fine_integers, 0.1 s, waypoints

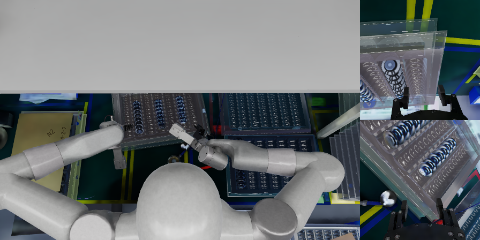R 366 -45 119, 58 23 -79, 76 -50 41, 52. L 395 255 125, 40 5 -91, -13 99 0, 52. Camera 36 4 1222, 33 0 -94, -1 -100 -1
36574,-4492,11880,24401,15001,9766,5151,39538,25478,12528,-1824,27190,370,5173

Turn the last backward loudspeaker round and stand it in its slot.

34480,-2760,9327,26103,12345,11148,5164,39567,25498,12544,-1833,27193,382,5208
